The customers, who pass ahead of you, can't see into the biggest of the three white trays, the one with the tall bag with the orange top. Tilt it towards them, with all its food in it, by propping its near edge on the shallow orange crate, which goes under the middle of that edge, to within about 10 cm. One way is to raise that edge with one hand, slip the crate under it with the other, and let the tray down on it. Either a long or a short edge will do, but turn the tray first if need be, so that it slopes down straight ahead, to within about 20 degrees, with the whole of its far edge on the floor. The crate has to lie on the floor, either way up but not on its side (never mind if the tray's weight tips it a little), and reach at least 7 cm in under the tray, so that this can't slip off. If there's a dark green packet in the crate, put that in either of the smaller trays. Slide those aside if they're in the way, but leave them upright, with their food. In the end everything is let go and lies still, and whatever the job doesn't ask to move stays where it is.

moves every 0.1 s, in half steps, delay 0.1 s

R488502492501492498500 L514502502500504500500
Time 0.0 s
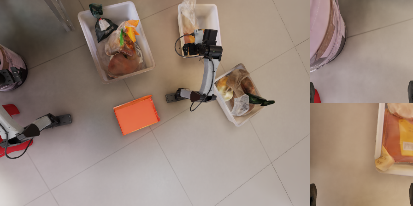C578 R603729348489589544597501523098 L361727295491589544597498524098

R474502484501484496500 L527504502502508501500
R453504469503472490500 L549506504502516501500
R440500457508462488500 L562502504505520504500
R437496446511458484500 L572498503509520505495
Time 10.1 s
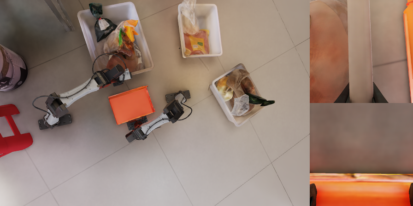C578 R522798233491594532405502468098 L500769306544586525530512405017

R478498537 L513356527522500469490
R472500552502506501500 L500342527524504469490
R481500536 L502346528524504469490
R487500523 L503352526525504472490
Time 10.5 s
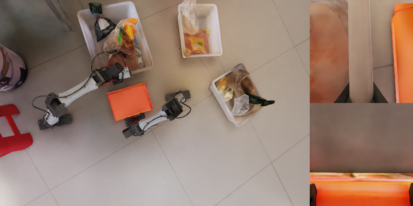C578 R518798240492594533404502471098 L500766307547585524530510405017

R481500536500506500500 L493342525527506473490
R483500528 L493350523528506475490
R486500525 L496354522528504475490
R481500536500506500500 L483346522528508475490
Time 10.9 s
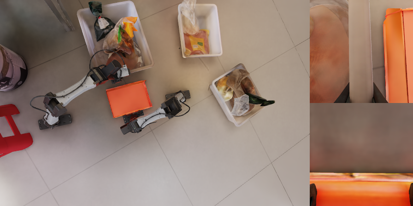C578 R516798244493594534404502473098 L498764308549584523530508405017

R484500526 L485352521530506478490
R485500523 L490354520530506478490
R477500535499506502500 L481348522530508478490
R482500526 L484354518530508478490
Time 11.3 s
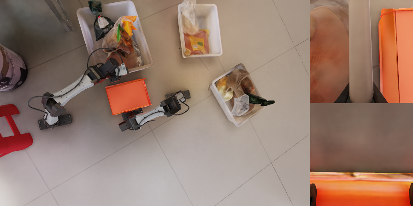C578 R515798248494594534403503474098 L496761309550584522528508404017

R483500522 L489356516530508478490
R479500535500506500500 L478352517529510479490
R481500528 L481358515529508479490
R469500549498508501500 L470350516529512479490
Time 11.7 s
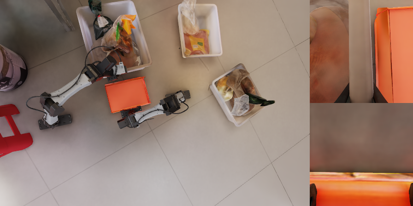C578 R513798253495594534403503476098 L493758310551584520526507404017

R473500534498506501500 L480356513531510480490
R480500519 L486358512532508478490
R472500529499504502500 L477354514532510478490
R475500522 L480356513532510478490
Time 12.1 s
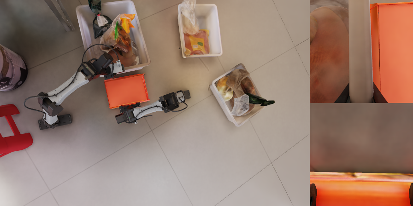C578 R511798258496594534402504478098 L490757311551584518524506403017

R476500518 L484356512532510478490
R468502532499506504500 L475352513533512479490
R469502526497504503500 L480354511533510479490
R471502521499504504500 L486358511533510479490
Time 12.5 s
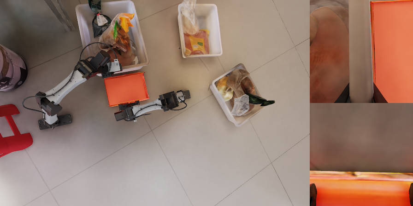C578 R509798263496594534402503480098 L486755312552584515521505402017

R469504535499506502500 L478352512533512479490
R472504525 L480354513533510479490
R461506547499506502500 L470350516535514479490
R469510533 L480358513535512479490
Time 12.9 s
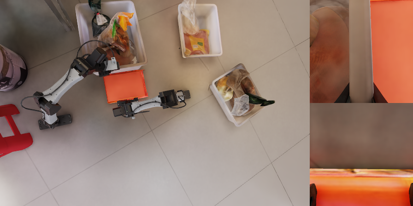C578 R507796268496594534402502482098 L483752312552584513519503402017

R465514546498504499500 L474354517537514480490
R461518559499504498500 L470354518537514480490
R467520549 L476360516537514480490
R467522555 L483366516537514482490
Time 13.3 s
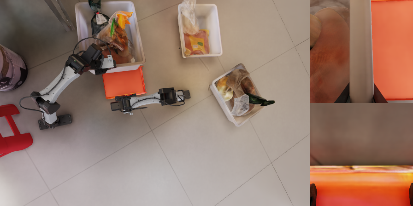C578 R503795276496594534401501485098 L479747314554583511516503401017

R464522558499502498500 L485372514534514483490
R458522571 L490376514534514483490
R458522579 L501388511530514482490
R464522564 L510410501524512484490
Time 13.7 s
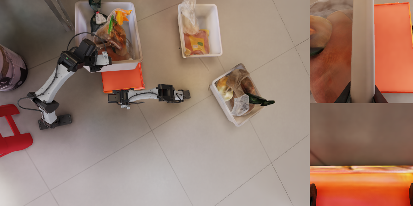C578 R499796287496594533401501487098 L474740318555582515515509401017

R469522549 L516420496522512483490
R476522526 L520436489519510485490
R482522511 L520446487519510487490
R487522494 L524464482515508492490
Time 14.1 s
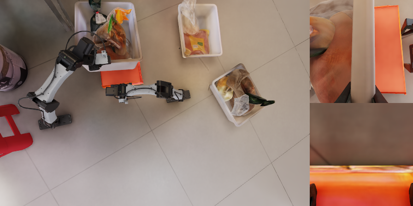C578 R496795293496594534401501486098 L474739318555582516514509401017

R489520480499498498500 L525480480512506495490
R494514458 L523498480509502498490
R495510446 L521510477506502500490
R495510446498498499500 L518508480
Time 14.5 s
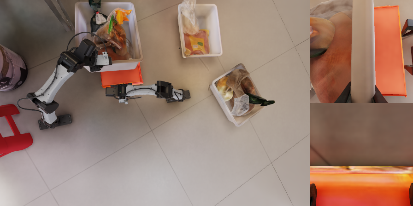C578 R496795290496594534401502484098 L475741317554582517514511402017

R495502453 L515508484502500501490
R497496462 L515508484
R498492464 L515510486500500500490
R492488464497504503500 L514510488499498502490
